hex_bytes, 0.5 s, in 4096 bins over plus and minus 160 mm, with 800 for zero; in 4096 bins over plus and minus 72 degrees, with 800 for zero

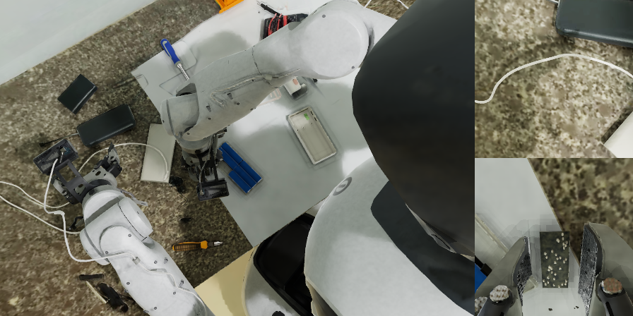R -91 954 244, 5 97 -24, -98 0 -20, 32. L -334 814 223, -51 58 64, 78 -1 62, 120. Camera 970, -1 96 28, 100 1 0

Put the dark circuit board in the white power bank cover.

800800800800800800FFF8008008008008008006A5
